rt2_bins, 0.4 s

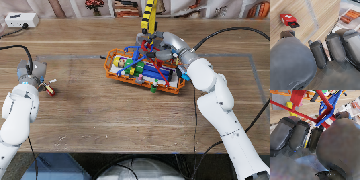R 614 -20 221, 21 76 -62, -96 26 0, 34, tips -36 -148 228, -32 -191 229, -10 -145 132, 11 -149 125, 27 -153 115. L 544 385 132, 25 28 -93, 92 22 32, 48, tips -33 137 237, -32 194 237, -4 146 139, 19 148 135, 33 153 123. Camera 38 34 879, 52 -1 -86, -2 -100 0

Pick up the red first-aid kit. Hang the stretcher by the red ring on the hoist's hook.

0 129 128 130 128 127 128 255 128 128 128 128 128 128 128 128 128 128 128 128 128 128 128 129 131 123 84 127 164 92 126 124 128 126 132 128 128 128 128 128 128 128 128 128 128
